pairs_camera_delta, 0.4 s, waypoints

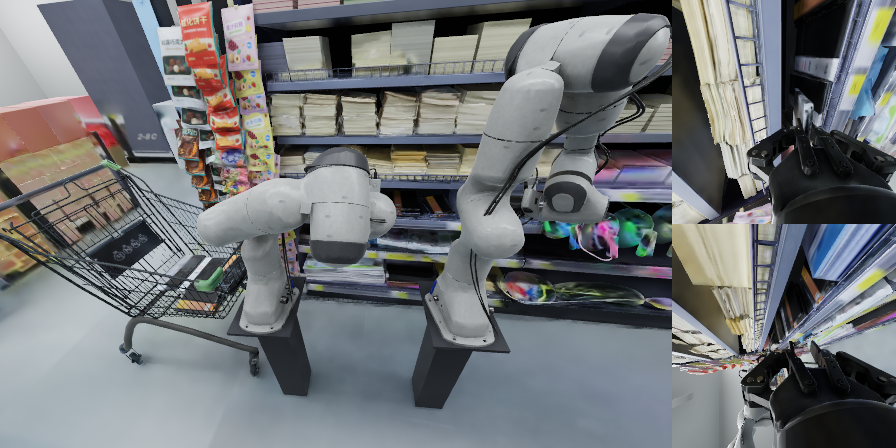R 535 -70 941, -62 -9 78, 29 90 33, 35. L 65 -123 1090, -1 -19 98, -3 98 19, 14. Camera 689, -6 -81 -58

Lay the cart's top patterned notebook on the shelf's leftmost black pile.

R: position x=+0 y=+0 z=+0 grip=+1 | L: position x=+15 y=-8 z=+73 rotation rx=+4.4 ry=+7.0 rz=-2.0 grip=-14
